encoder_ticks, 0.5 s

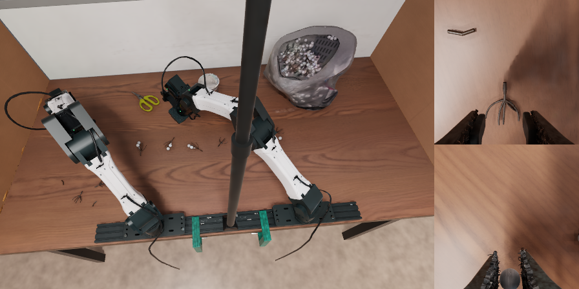R joints 44 145 124 -38 0 0, 446 166 47, 36 34 -87, 68 -73 0, 13. L joints 34 126 97 -55 -5 -40, 348 520 52, 2 14 -99, 97 -24 -1, 27. Camera -199 43 879, 51 -3 -86, -8 -100 -2
2544,3701,3454,1611,2048,2044,13,2438,3478,3146,1420,1989,1590,27

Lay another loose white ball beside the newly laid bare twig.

2534,3528,3200,1656,2051,2052,9,2438,3477,3146,1420,1989,1590,27
